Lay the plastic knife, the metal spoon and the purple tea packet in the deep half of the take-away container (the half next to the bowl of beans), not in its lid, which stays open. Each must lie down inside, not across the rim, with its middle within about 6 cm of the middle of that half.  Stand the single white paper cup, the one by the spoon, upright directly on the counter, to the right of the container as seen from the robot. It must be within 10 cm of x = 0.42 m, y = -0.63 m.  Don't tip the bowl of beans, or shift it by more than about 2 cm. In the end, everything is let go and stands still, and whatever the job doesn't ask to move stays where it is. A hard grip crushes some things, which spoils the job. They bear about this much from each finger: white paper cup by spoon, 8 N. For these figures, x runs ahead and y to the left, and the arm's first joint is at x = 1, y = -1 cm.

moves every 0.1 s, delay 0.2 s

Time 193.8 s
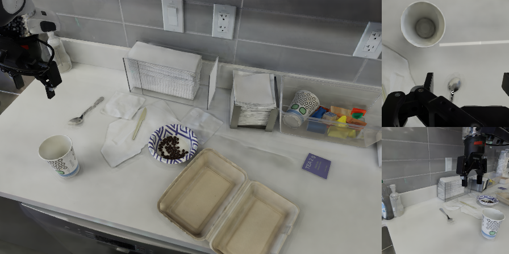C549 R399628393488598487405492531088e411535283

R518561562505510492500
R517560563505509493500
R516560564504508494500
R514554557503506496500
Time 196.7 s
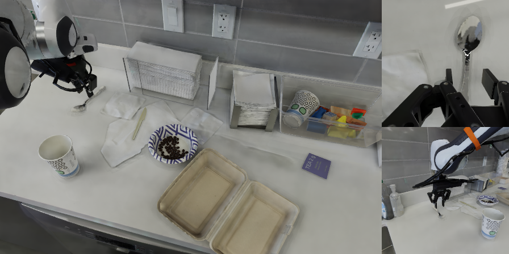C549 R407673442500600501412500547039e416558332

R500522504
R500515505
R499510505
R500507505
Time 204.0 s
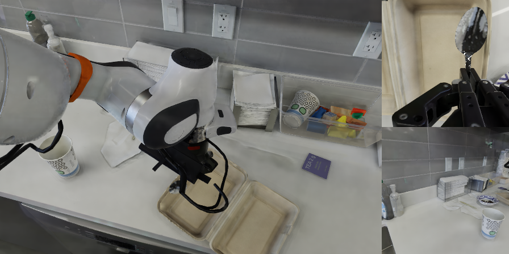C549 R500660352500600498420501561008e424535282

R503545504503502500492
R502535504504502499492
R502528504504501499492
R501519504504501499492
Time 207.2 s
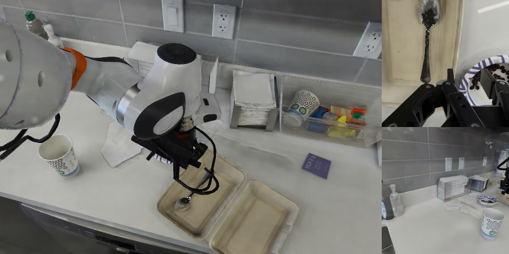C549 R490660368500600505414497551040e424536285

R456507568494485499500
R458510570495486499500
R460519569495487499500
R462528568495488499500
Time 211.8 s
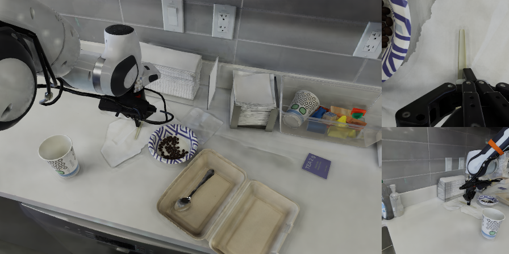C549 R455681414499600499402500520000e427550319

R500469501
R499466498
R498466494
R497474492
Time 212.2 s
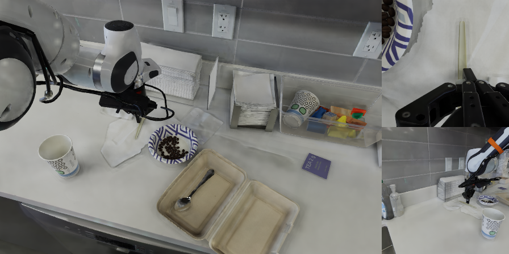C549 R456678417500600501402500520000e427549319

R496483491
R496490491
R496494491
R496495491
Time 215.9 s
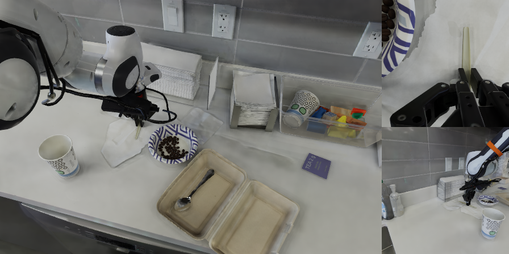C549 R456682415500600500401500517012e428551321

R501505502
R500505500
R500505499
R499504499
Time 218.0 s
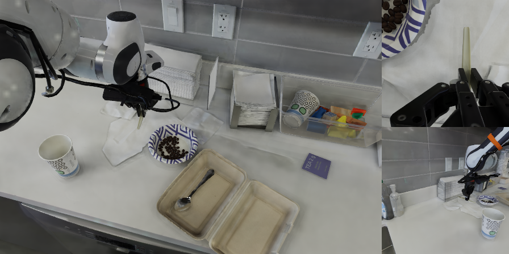C549 R458674419501600502401500517012e427549319

R494486489
R494487491
R495489493
R496494495
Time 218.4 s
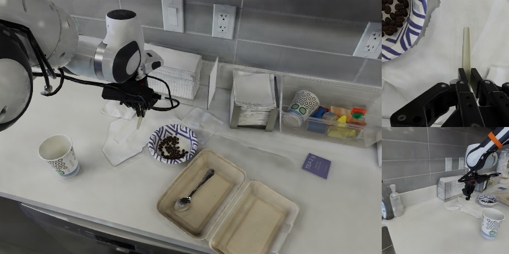C549 R458673418500600500401500517012e427549318

R497499496
R498502498
R499503499
R500502501
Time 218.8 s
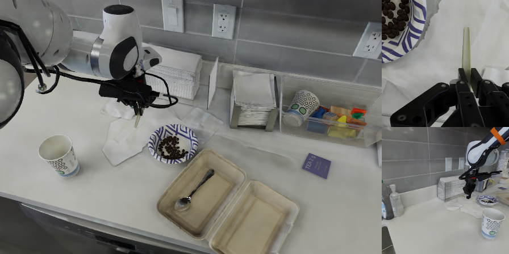C549 R457670416500600499401500516012e426547316

R501501503
R501501503
R501501503
R500501503
R500501503
R500501503
R501501503
R501501503
R500501503
R500501502
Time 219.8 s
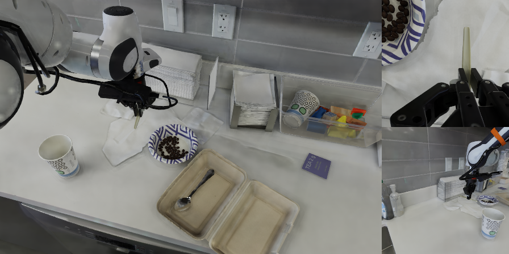C549 R457670416500600499401500516012e426547315

R500501502
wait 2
R502490499
R503479496
R517471477500504500490
R529465456500508500490
R540471433499512501490
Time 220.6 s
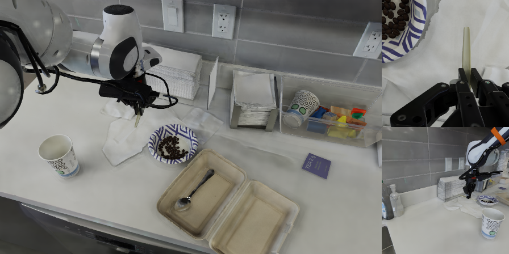C549 R458669416500600501401500517012e426546314

R545480417498514501490
R544488410498515502490
R542493409499514502490
R540494412500514502490
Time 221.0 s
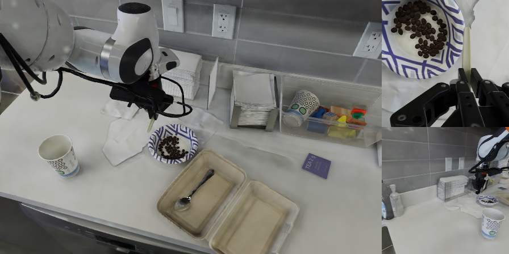C549 R470662405502600501404502527012e427542307

R540494416501513502490
R541494418502513501490
R541495420502513501490
R540497424502512501490
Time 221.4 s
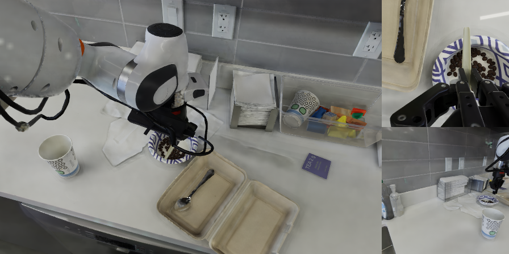C549 R489662377501600498411501545012e427538294

R538499427502511500490
R529514443502508500490
R520529456502506500490
R507540475
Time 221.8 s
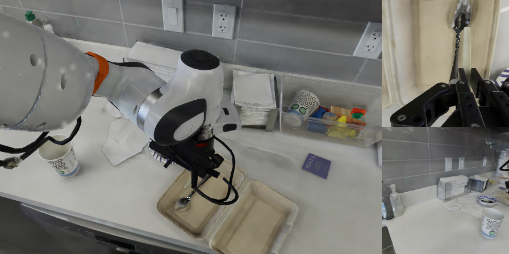C549 R505662355500600499419501559012e428537287

R500547489
R498543498
R498538500
R499525502
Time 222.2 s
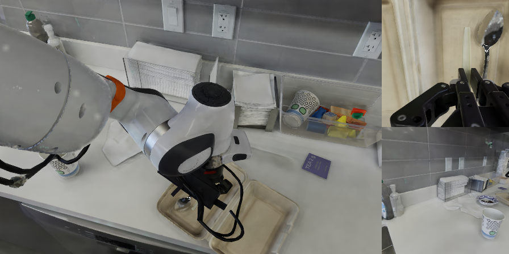C549 R508673346501600500422501563012e431538289

R499515502
R499506503501498501514
R499501503501498501514
R499500503501498500514
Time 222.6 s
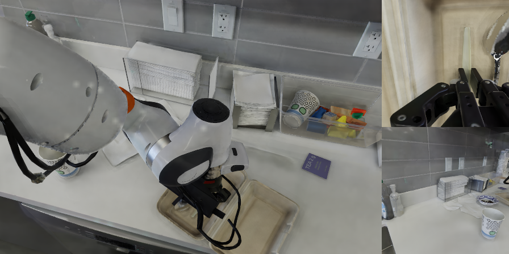C549 R508681346500600499422501563012e434540294

R499499503501498500506
R499499503
R498500502
hold
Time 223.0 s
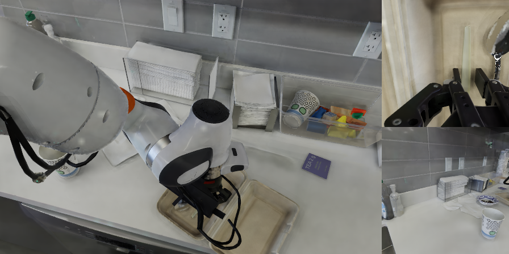C549 R508681346501600499422501563026e435540294

hold
hold
hold
hold
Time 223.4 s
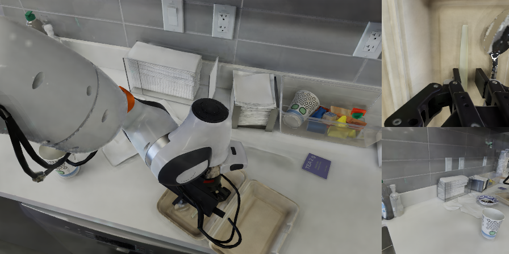C549 R508681347500600500421500562026e435540294

hold
hold
hold
hold
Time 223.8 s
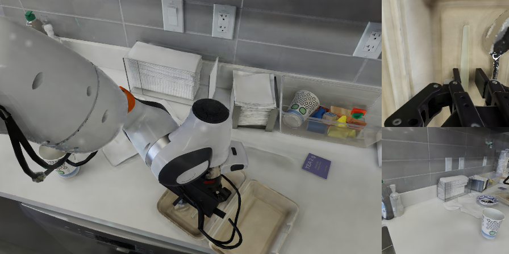C549 R508681347500600500421500562026e434540294

R500488500
R500477500
R505453502
R510432502501500500500
R534435508502498499540
R555446512503497497540
R573469516503496497540
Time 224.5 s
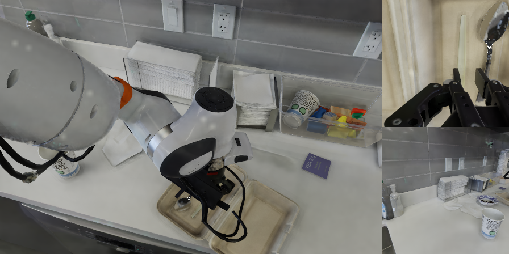C549 R511671349501600503421499561028e432538291

R582488520503496497540
R589502524503495498540
R593509527502495498530
R595510530503495498521
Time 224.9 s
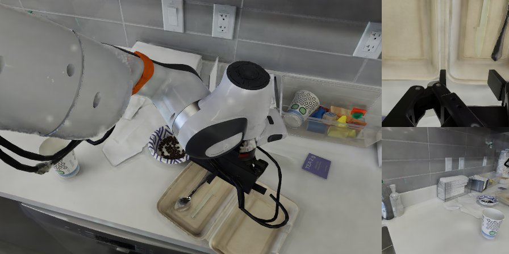C549 R527658353507599510419499559058e433539290

R595509532503495498511
R594510534504495498500
R594511534505494499500
R591520534505495499500
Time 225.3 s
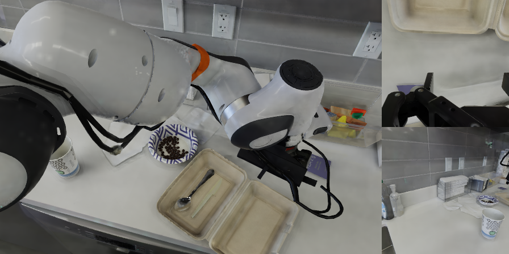C549 R556659362512598516417501555089e449549304

R589528533505495500500
R576538528503496500500
R565544525503497501500
R547540519502498502500
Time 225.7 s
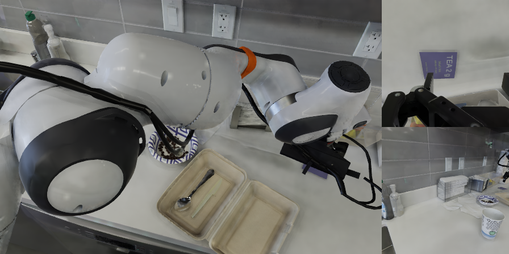C549 R578661369515597521415502552089e463563310

R533532515502498502500
R521519510
R512508507
R507501504501500503500
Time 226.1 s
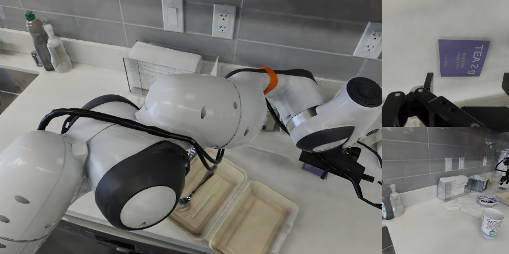C549 R594674375516596523414502550089e475582314

R503499502501500503500
R502500500501500503500
R501502499501501504500
R501503499501501503500
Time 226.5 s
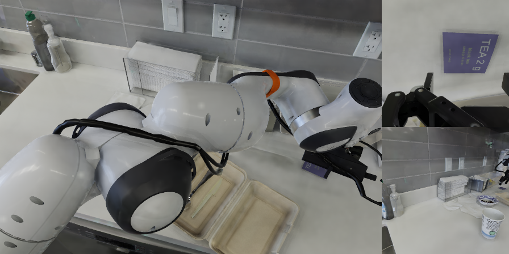C549 R596675376516596523413503549089e477587314

R502502499
hold
hold
R499500502
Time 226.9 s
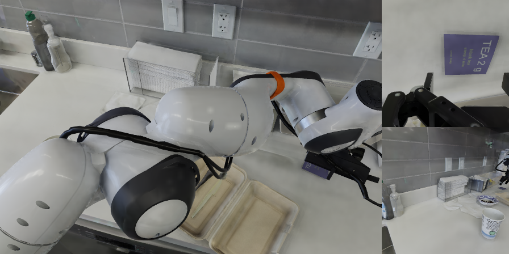C549 R596675376514596524413500550089e479588313

R498499501
hold
R499500498
R499500498
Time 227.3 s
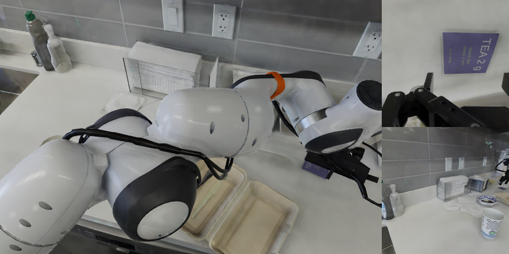C549 R596675377513596525413499550089e479589313

R496506497497500501500
R493512495495500502500
R493518495495500502500
R494521494494500501500
R497521494495500500500
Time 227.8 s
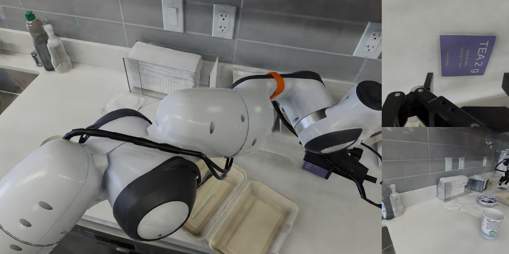C549 R595676377512596524414498550089e479590313

R499520494496500500500
R501516494497500499500
R503513495497500498500
R505509495497500498500
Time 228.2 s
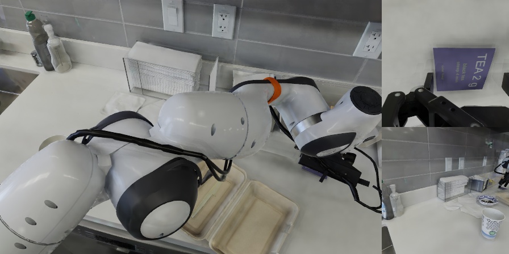C549 R593682376509597522414497550089e479592314

R506506496498500497500
R506503497498500497460
R506500497498500497460
R506500497498500497460
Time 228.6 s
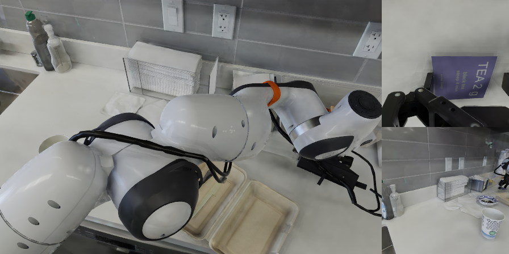C549 R592685376508597521414497550087e480593314

R503503498498500498460
R501506498498500498460
R501506498498500498460
R501498498498500498460
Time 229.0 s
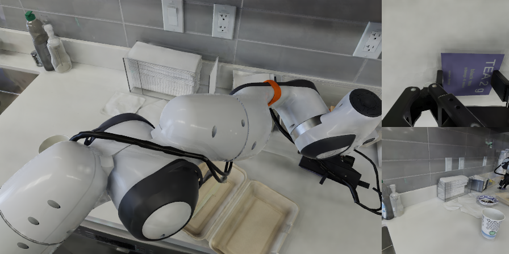C549 R593684375510597521414498550066e480593314

R501491498
R501479498
R502468497
R501464496
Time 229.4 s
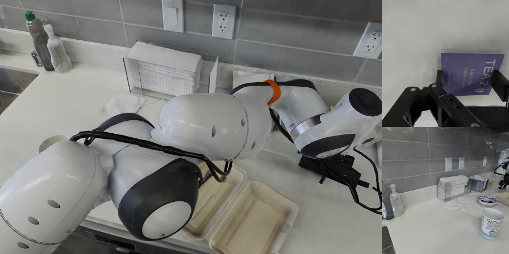C549 R593683376510597521414498550066e480592314

R499465495
R497475494
R496485494
R496493494
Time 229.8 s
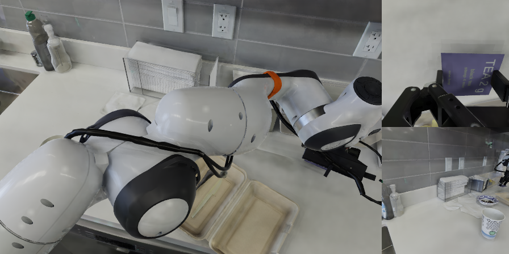C549 R595675376512597521414500550066e479590314

R496496494
R496496494
R496496494
R496496495
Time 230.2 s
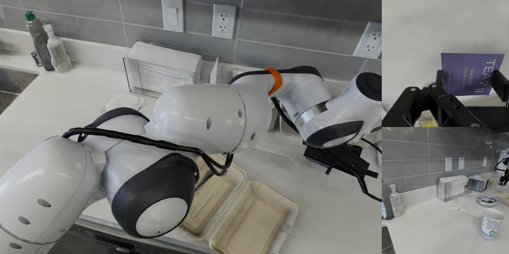C549 R595674376512597521414500550066e479589314

R496496497
R496497498
R497498498
R498499499
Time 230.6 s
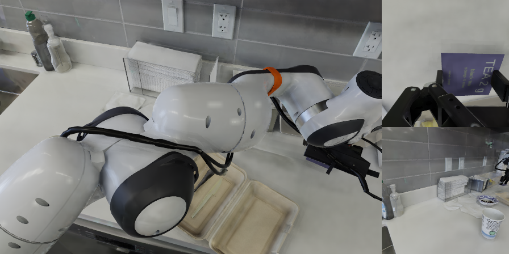C549 R594673375512597519414500550066e478588314

hold
hold
hold
hold
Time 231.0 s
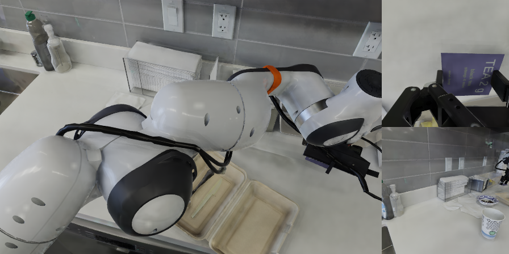C549 R593672375511598519414500550066e478587314

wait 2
R500490500
R498480500500498500490
R481468495500490500490
R464460490500482500490
R441468483500472501490
R423479479501465502490
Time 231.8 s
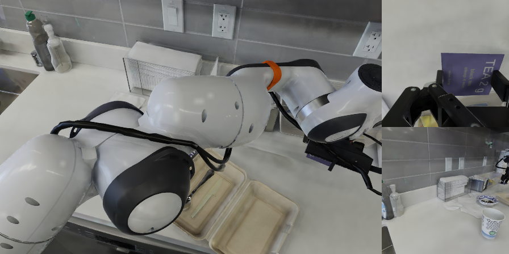C549 R593669375512597519413501549066e477585313

R411491476501460502490
R407497474501459501490
R408499474502458499490
R411499473503458498490
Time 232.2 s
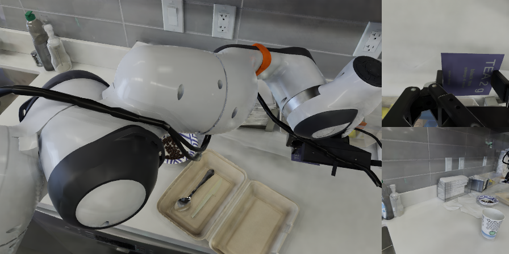C549 R574661369502598520401499515066e467566308

R413497473503458497490
R416496472503459497490
R418495473503459496490
R421494474504459496490
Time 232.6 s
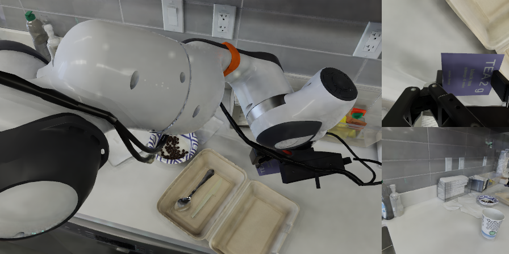C549 R547662362490598519404496473066e455551300

R428498476504462496490
R435502477504465496490
R453517482503473496490
R469531487503480495490
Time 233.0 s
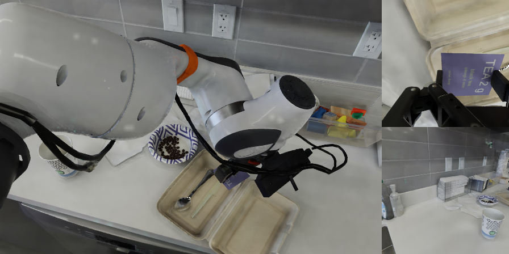C549 R525662355483597516420495440066e443543294

R488539494503488495490
R500541499503494496490
R508535504503497496490
R513531508503499497490
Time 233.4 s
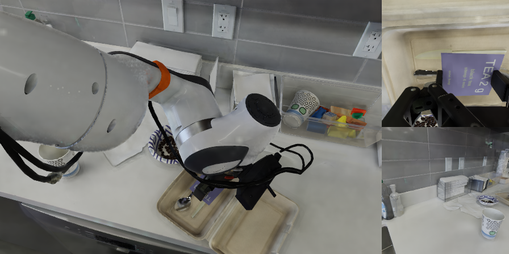C549 R509671348480597512437496423066e438540291

R514521511504500497490
R515514512504500498490
R514507513504500498516
R514503513505501498516
